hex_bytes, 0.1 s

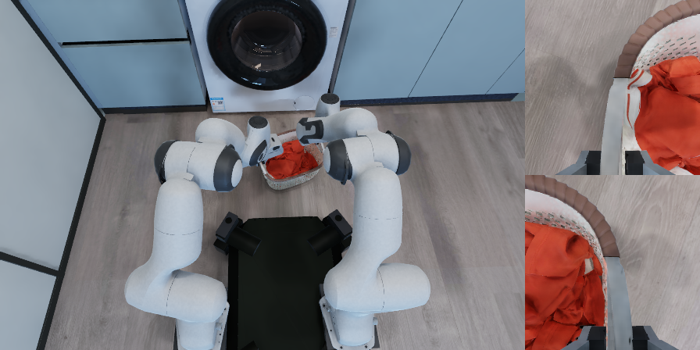R 232 1160 797, 0 100 0, 93 0 36, 14. L -34 1163 691, 0 100 -1, 93 0 37, 15. Camera 1321, -2 88 48, 100 2 0

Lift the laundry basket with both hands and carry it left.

8017FF783800800800E467FD80077F800800800E45
